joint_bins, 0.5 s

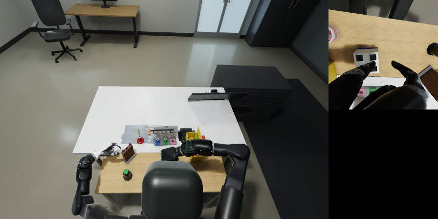R joints -94 -43 87 -15 2 -16 18, 324 12 209, -3 8 -100, -17 98 9, 29, tips 5 97 177, 6 145 193, -8 97 125, -27 96 127, -46 98 126. L joints -25 49 4 23 -21 -3 -53, 435 332 157, -8 -100 -1, 100 -8 -1, 30, tips 37 97 157, 40 150 167, 39 104 106, 57 107 99, 74 111 95. Camera -47 37 1144, 66 0 -75, 3 -100 3

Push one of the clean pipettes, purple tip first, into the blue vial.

109 126 127 152 166 116 152 94 128 128 128 128 128 128 128 128 128 128 128 128 128 128 128 132 124 126 107 130 141 139 95 128 128 128 128 128 128 128 128 128 128 128 128 128 128 128
